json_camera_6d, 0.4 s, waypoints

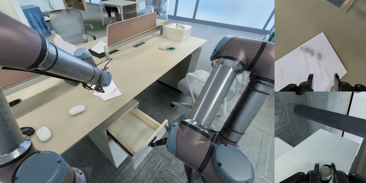R 100 332 817, -88 40 25, -39 -33 -86, 25. L -238 -19 913, 14 56 82, -2 83 -56, 44. Camera 912, -2 -75 -66
{"right": {"position": [0.100, 0.332, 0.817], "rotation": [0.259, 0.858, -0.445, -0.393, -0.327, -0.860], "gripper": 0.025}, "left": {"position": [-0.238, -0.019, 0.913], "rotation": [0.991, -0.061, -0.123, -0.019, 0.825, -0.564], "gripper": 0.044}}

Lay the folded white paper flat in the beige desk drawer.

{"right": {"position": [0.128, 0.348, 0.796], "rotation": [0.255, 0.859, -0.443, -0.393, -0.327, -0.860], "gripper": 0.000}, "left": {"position": [-0.184, -0.008, 0.910], "rotation": [0.870, -0.338, 0.358, 0.492, 0.568, -0.660], "gripper": 0.044}}
